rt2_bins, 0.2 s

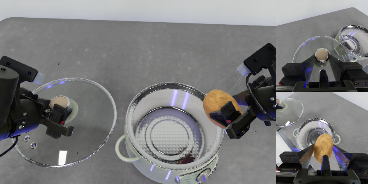R 316 -198 228, 40 44 -80, 67 -74 -7, 59. L 310 149 206, 64 -27 -72, -40 -92 -1, 44. Camera 75 -35 606, 58 3 -81, 5 -100 0

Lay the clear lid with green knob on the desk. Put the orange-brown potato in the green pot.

0 126 163 115 121 125 113 149 126 162 105 127 128 149 192
